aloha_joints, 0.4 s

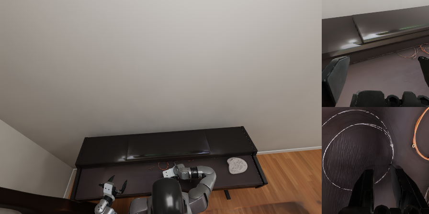R joints -57 -45 72 -33 9 68 36, 219 -56 32, 17 23 -96, 95 21 22, 18. L joints 14 19 73 -39 -18 46 -83, 166 276 184, 89 -37 -29, -38 -93 1, 81. Camera -87 17 1072, 68 -3 -73, -7 -100 -3
[0.239, 0.328, 1.281, -0.676, -0.313, 0.811, -1.455, 1.00, -0.990, -0.790, 1.254, -0.580, 0.153, 1.191, 0.632, 0.22]

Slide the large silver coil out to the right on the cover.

[0.239, 0.328, 1.281, -0.676, -0.313, 0.811, -1.455, 1.00, -1.002, -0.787, 1.249, -0.579, 0.146, 1.185, 0.634, 0.21]
